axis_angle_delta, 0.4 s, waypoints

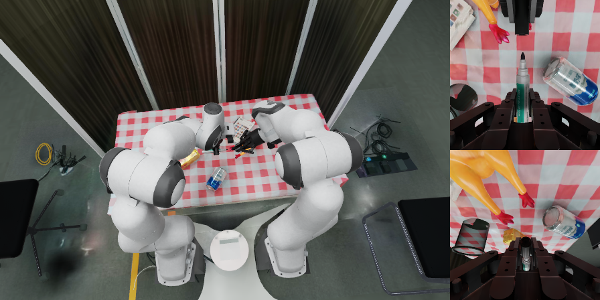R 424 -70 142, -3 72 -69, -100 -4 0, 14. L 418 41 142, 0 2 -100, -100 -5 0, 14. Camera -190 11 1254, 48 -1 -88, -6 -100 -2

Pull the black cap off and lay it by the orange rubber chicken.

right position: 0.2 -11.0 -3.5; rotation: -1.00 -0.04 -0.01 9.5; gripper: 0.0
left position: -4.9 8.5 -4.0; gripper: 0.0
